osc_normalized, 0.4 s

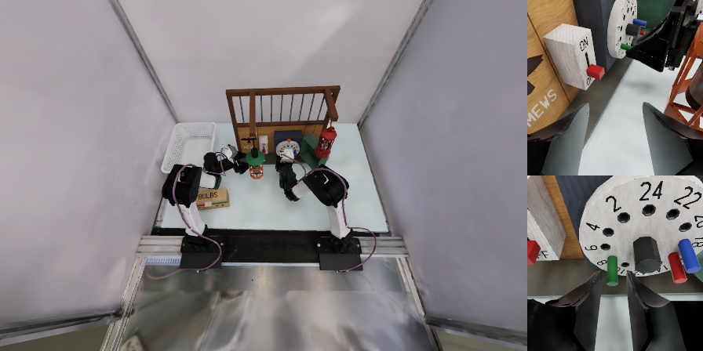R 433 -67 100, 100 3 -3, 3 -100 -2, 26. L 391 106 142, 45 -89 1, -89 -45 -1, 60. Camera -180 7 961, 50 2 -86, 1 -100 -2

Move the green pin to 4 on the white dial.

[-0.003, -0.001, -0.007, 0.000, 0.000, 0.000, 0.47, 0.000, 0.000, 0.000, 0.000, 0.000, 0.000, -0.42]
